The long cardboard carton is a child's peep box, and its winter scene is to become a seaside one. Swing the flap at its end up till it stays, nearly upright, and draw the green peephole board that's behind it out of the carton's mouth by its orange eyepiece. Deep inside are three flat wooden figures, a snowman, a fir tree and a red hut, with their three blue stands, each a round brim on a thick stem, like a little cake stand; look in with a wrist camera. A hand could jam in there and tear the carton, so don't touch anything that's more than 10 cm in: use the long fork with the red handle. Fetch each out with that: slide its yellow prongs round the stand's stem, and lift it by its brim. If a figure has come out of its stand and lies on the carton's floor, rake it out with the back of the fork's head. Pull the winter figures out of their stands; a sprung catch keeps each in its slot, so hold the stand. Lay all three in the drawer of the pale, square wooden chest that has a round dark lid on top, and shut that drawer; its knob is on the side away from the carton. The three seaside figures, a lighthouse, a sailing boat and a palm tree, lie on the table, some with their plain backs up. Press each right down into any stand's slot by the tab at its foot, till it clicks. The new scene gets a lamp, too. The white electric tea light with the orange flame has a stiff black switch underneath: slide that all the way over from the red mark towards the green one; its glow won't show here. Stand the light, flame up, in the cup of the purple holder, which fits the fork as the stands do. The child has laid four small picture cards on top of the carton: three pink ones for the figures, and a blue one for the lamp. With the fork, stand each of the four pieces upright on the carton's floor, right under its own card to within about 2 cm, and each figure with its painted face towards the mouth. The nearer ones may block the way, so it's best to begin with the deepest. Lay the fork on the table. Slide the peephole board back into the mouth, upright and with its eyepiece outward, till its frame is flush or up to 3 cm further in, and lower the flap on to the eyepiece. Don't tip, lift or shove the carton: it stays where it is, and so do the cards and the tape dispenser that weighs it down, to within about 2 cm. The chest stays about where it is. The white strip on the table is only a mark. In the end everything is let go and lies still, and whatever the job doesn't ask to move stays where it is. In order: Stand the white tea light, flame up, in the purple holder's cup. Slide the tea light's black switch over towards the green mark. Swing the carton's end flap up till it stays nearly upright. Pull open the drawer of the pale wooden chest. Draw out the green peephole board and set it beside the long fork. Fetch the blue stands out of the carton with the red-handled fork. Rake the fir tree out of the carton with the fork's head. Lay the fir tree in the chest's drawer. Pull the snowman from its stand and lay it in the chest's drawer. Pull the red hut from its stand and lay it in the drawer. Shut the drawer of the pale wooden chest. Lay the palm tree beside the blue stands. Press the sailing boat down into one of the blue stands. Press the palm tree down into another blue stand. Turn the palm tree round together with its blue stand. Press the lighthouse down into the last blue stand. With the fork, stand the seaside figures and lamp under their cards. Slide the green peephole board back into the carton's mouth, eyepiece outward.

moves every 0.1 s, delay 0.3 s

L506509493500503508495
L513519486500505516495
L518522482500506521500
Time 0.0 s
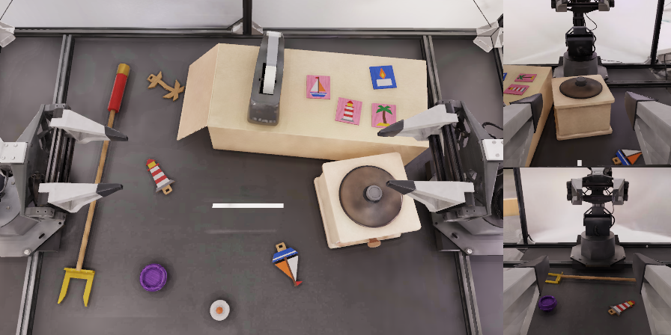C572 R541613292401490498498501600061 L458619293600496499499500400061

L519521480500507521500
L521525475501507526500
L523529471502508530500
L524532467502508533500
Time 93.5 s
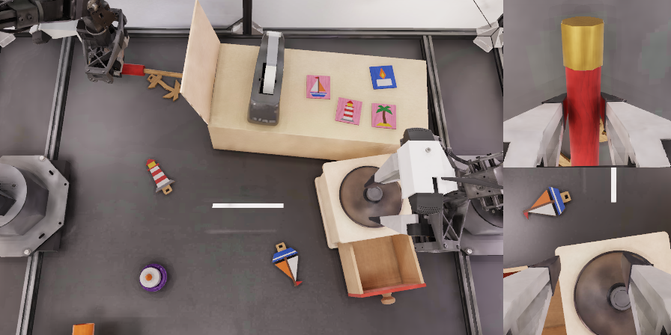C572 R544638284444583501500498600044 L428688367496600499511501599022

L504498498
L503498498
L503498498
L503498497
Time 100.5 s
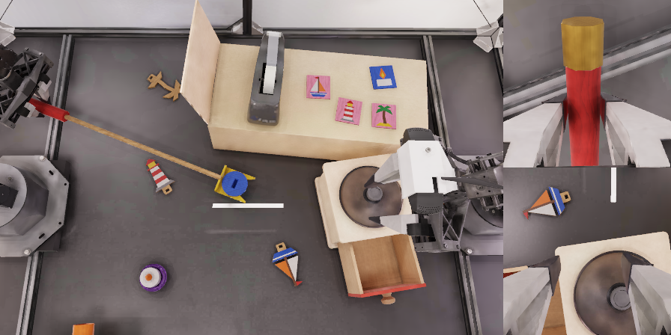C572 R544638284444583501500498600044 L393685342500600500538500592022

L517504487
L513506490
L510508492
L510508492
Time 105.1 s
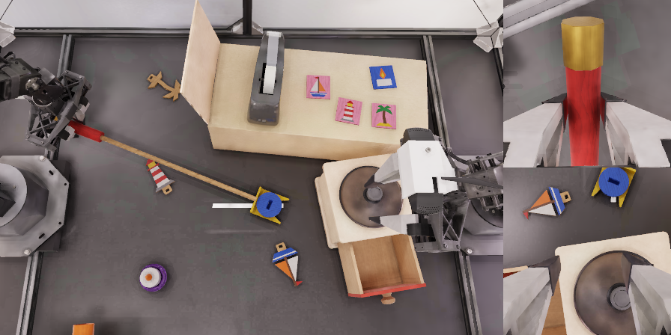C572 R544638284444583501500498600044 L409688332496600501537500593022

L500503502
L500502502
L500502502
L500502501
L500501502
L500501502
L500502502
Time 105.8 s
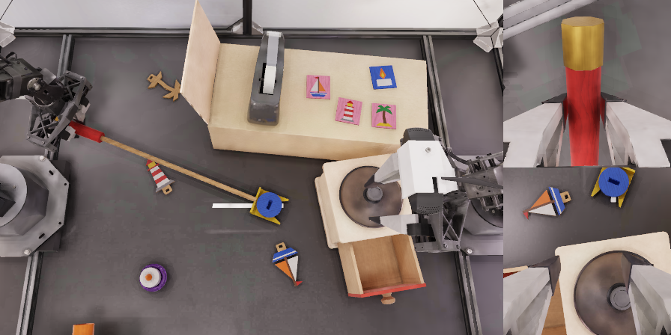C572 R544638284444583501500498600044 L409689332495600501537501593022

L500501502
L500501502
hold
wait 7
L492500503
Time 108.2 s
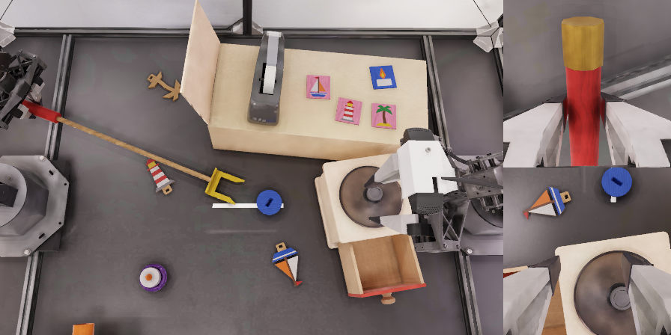C572 R544638284444583501500498600044 L386687342495600500537502593022

L464496521
L474497515
L476498516500498499490
L473498520501498499490
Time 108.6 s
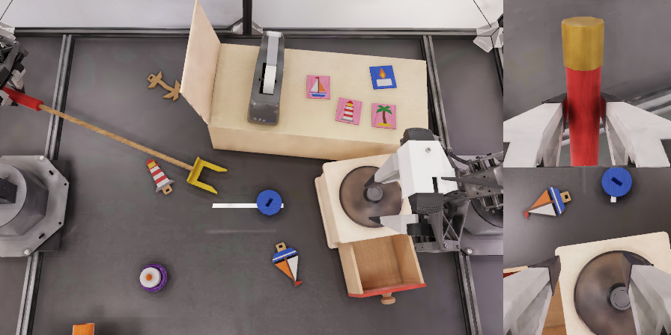C572 R544638284444583501500498600044 L376684349494600500538502593022

L466498523501496500490
L475498516501496500490
L479497520501492500490
L479496527501487500490
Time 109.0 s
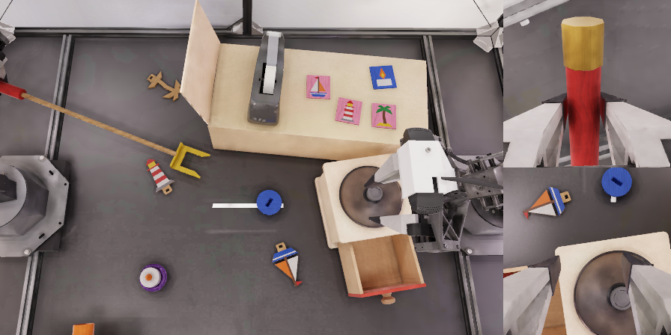C572 R544638284444583501500498600044 L366684355495600499535502594022

L482496525501487500490
L496501520501488500490
L509505519501487500490
L524504514501492500490
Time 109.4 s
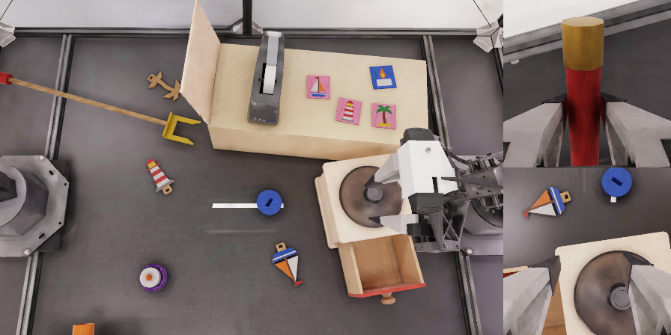C572 R544638284444583501500498600044 L359684363495600498524503597022

L534499510
L539498506
L539498503
L542498500
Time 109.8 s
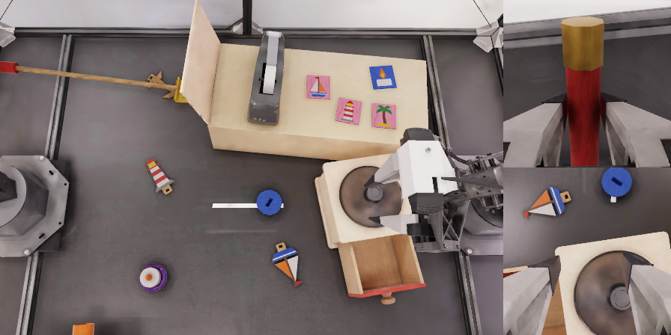C572 R544638284444583501500498600044 L362685368496600497510503599022

L543498498
L529497498
L529498496
L533498496
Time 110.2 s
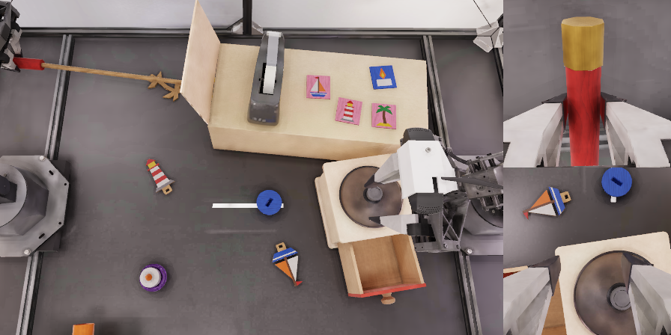C572 R544638284444583501500498600044 L375686369495600497510503599022

L530498496
L533498495
L535498496
L529499496
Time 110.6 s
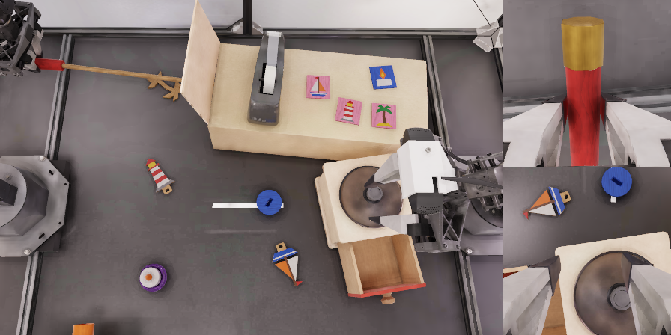C572 R544638284444583501500498600044 L386686369495600497510503599022

L533499496
L535500497
L530500498
L533499499
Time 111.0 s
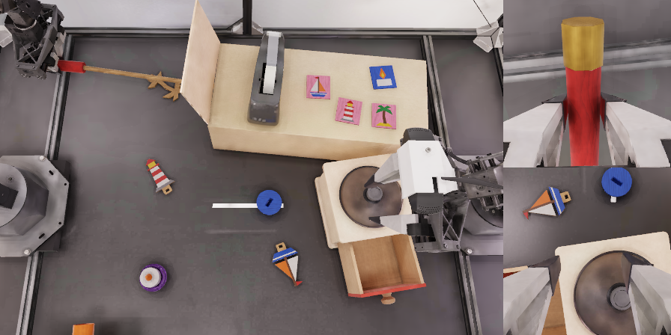C572 R544638284444583501500498600044 L397686368495600498510503599022

L536500499
L529499499
L526499498
L523501498
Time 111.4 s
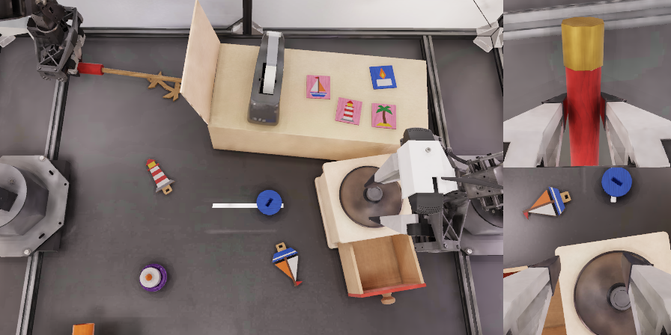C572 R544638284444583501500498600044 L405687367494600498510503599022

L527502498
L529501497
L527500497
L524499498
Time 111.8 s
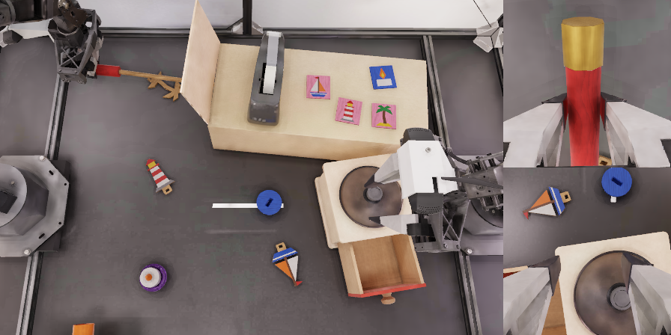C572 R544638284444583501500498600044 L415688366494600498510503599022

L523498498
L523497498
L523496498
L522497497
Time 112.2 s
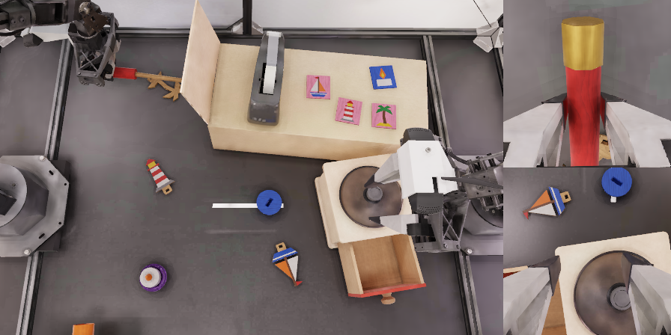C572 R544638284444583501500498600044 L424689366494600498510502599022

L523497497
L522497497
L523497497
L522496497
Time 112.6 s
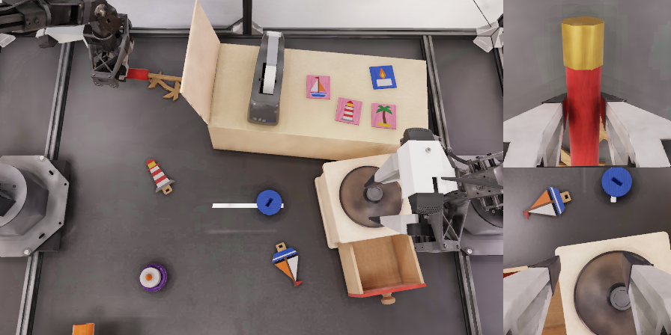C572 R544638284444583501500498600044 L430689365494600498510502599022

L523496497
L521496497
L516496498
L513496498
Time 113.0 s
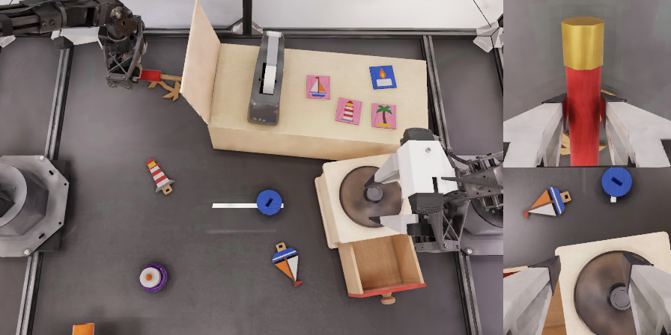C572 R544638284444583501500498600044 L436689364494600498510502599022

L512495498
L513495498
L511495498
L510494498501501497490
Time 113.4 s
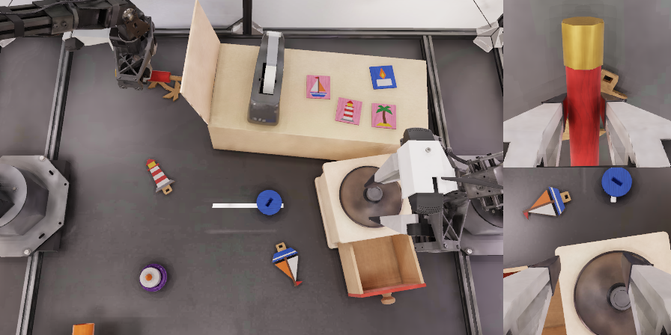C572 R544638284444583501500498600044 L442690364493600498510502599022

L509493498501501496490
L509492499501500495490
L509491499501501495490
L507492499501501496490
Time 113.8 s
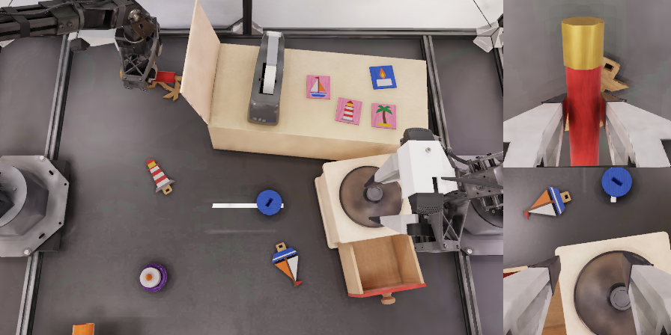C572 R544638284444583501500498600044 L444689363494600498510502599022

L506491500501501497490
L505492499501501497490
L504492500502502498490
L504492500502502498490
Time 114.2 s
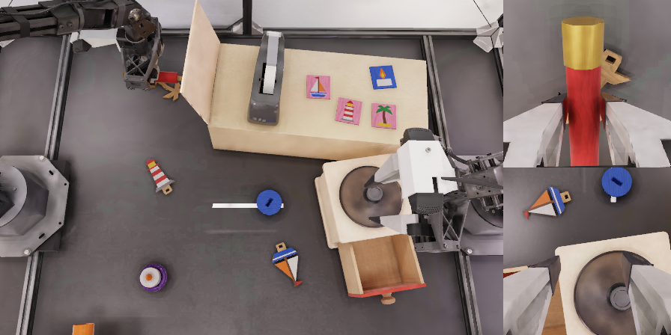C572 R544638284444583501500498600044 L446689363497600497510503599022

L504492500502501498490
L503492500
L504492500
L504492500
L504492500
L504492500
L504492500
L504492500
L504492500
L503492500
L502493501
